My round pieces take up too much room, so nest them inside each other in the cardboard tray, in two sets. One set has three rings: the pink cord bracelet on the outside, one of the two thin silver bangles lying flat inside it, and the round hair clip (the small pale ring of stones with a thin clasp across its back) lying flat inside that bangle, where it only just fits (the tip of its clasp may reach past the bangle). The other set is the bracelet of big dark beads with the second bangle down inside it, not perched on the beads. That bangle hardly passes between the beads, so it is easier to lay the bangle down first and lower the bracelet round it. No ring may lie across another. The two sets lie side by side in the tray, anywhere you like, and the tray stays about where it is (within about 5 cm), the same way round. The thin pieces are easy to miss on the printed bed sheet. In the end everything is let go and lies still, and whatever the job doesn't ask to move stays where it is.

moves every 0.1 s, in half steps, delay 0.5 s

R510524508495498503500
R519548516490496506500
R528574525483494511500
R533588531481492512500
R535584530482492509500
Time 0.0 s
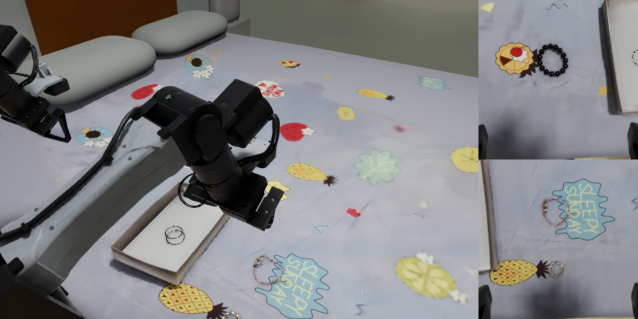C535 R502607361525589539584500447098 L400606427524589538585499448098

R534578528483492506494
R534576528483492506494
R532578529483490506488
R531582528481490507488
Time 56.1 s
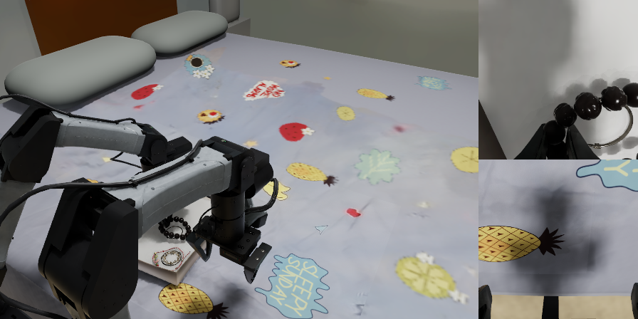C535 R495645363499600501585501448098 L454674424501600496583496444014

L498496501500500500514
L499494503500500500508
L500486504
L504478502
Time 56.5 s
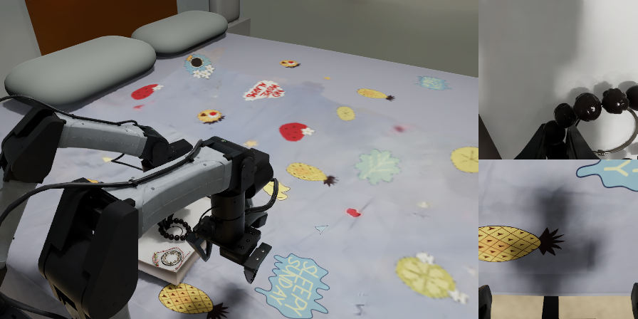C535 R495645363499600501585501448098 L454676424501600495583497444014

L506450501
L506426501
L504394491
L496372479502500503500
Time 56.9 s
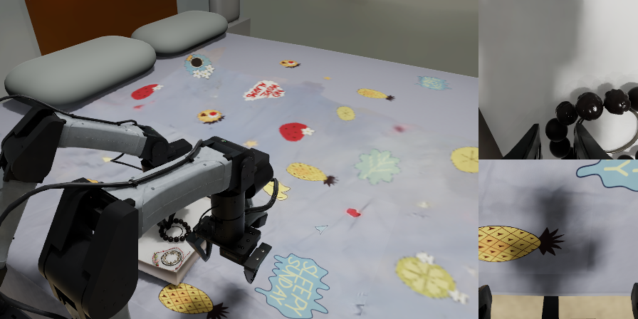C535 R495645363499600501585501448098 L454676424501600495583497444024

L489356460503500505540
L482348445504500507540
L479358436508500505540
L475370438510498501537
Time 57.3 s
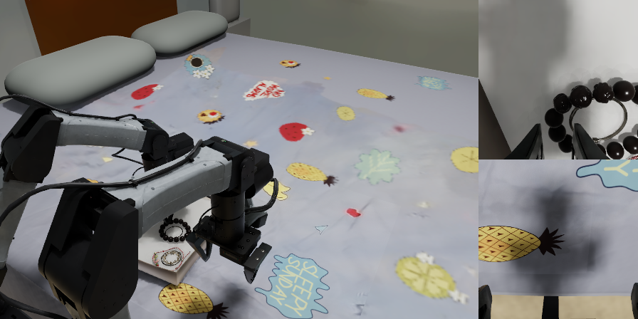C535 R495645363499600501585501448098 L455670425501600495583497444022

L474408458508496502527
L479438478507496500510
L486460490506496501500
L491468494506498499500
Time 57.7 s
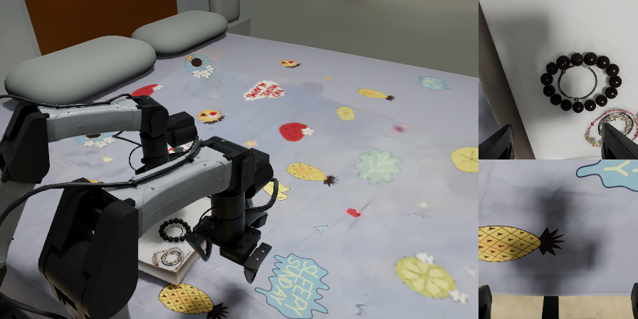C535 R495645363499600501585501448098 L456654422500600496582498443066

L494470494506498499500
L497468495507498496500
L497470495507498496500
L500474496507498496500
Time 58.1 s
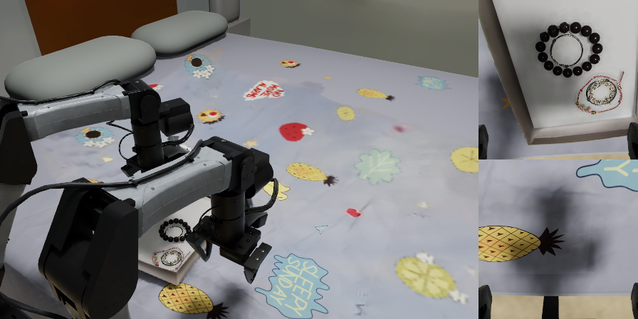C535 R495645363499600501585501448098 L454644417499600497582499443097

L501482497
L502494499
hold
L500506500
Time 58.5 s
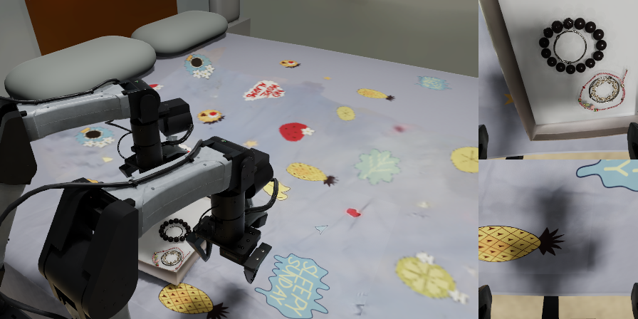C535 R495645363499600501585501448098 L453643416498600498583501444097

L500506500
L500506500
L500506500
L500506500
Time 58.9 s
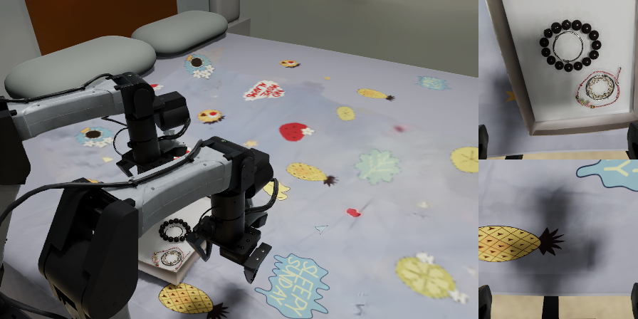C535 R495645363499600501585501448098 L453639416500600501583501444097

L500506500
L500506500
L500506500
L500506500
L500504500
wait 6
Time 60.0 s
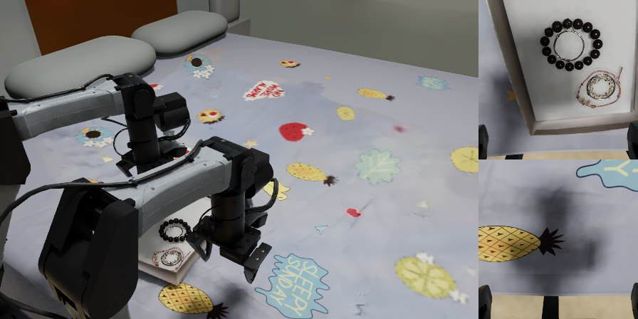C535 R495645363499600501585501448098 L453640416499600500583501444097

hold
hold
hold
hold
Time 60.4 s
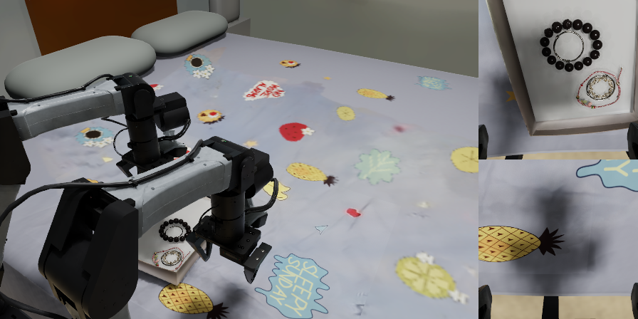C535 R495645363499600501585501448098 L453640416499600500583501444097

done
